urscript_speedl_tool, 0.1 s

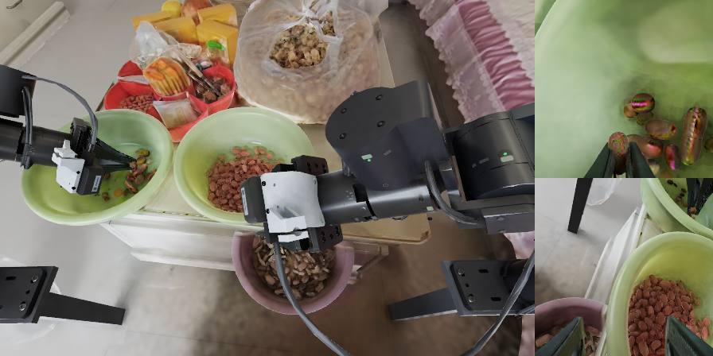R -3 316 145, -78 62 12, -18 -40 90, 50. L -251 390 276, 73 65 22, -36 64 -68, 10. Camera 437, 1 85 53, 100 -1 0

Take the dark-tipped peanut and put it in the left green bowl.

speedl(in_tool([-0.050, -0.090, -0.029, -0.21, -0.43, -0.18]), a=5) # right
rq_move(125) # right
speedl(in_tool([0.001, 0.004, -0.004, -0.06, -0.01, -0.02]), a=5) # left
rq_move(231) # left
